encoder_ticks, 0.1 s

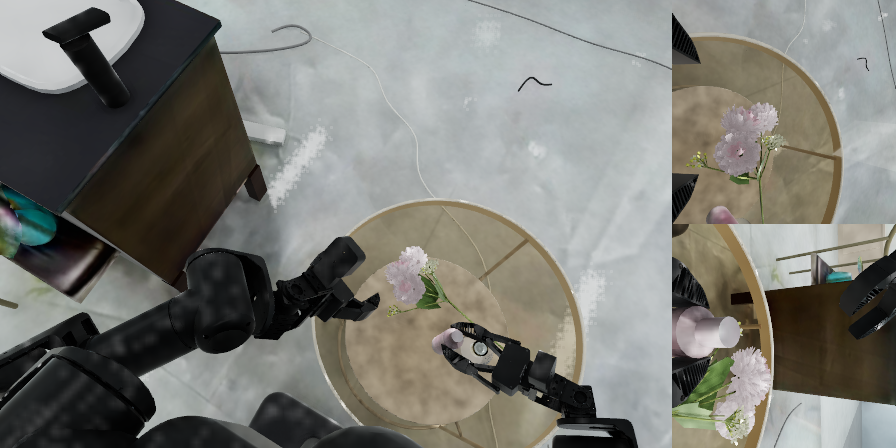R joints -17 -25 39 -48 -13 -35 63, 350 -79 99, 4 94 -35, 100 -5 0, 39. L joints 15 37 -18 -135 46 57 25, 351 127 182, 61 -29 -74, -40 -91 3, 86. Camera 142 65 989, 33 18 -93, 48 -87 0
1860,1759,2486,1502,1898,1648,2763,39,2214,2465,1847,514,2569,2694,2329,86

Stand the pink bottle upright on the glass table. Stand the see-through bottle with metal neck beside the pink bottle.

1849,1766,2484,1536,1895,1630,2772,0,2218,2438,1981,503,2669,2769,2383,85
